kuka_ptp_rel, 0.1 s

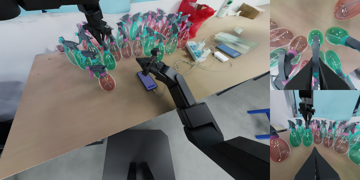R joints -19 9 19 -90 -25 33 16, 600 9 132, 59 81 3, 81 -59 0, 0. L joints 99 -18 -113 52 -26 -76 43, 698 217 173, 0 2 -100, -76 65 2, 12. Torso joints 99. Base. Camera 219 26 451, 50 0 -86, -1 -100 0

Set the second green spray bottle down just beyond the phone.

R: PTP_REL {A1 -0.40, A2 0.00, A3 0.00, A4 0.04, A5 -0.27, A6 0.26, A7 -0.06}
L: PTP_REL {A1 -0.11, A2 0.04, A3 4.57, A4 0.40, A5 4.02, A6 -5.59, A7 -8.17}
L: GRIP(0.0)
